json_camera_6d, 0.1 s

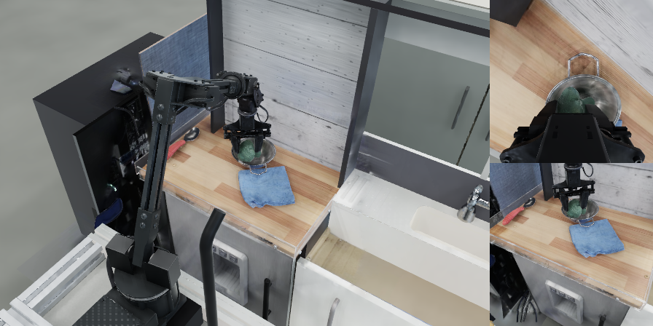R 4 -37 1030, 0 73 68, 100 -5 6, 33. Camera 708, 0 -74 -67
{"arm": {"position": [0.004, -0.037, 1.030], "rotation": [-0.077, -0.679, 0.730, 0.997, -0.054, 0.055], "gripper": 0.033}}

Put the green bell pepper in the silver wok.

{"arm": {"position": [0.006, -0.034, 1.031], "rotation": [-0.061, -0.676, 0.735, 0.998, -0.037, 0.048], "gripper": 0.000}}
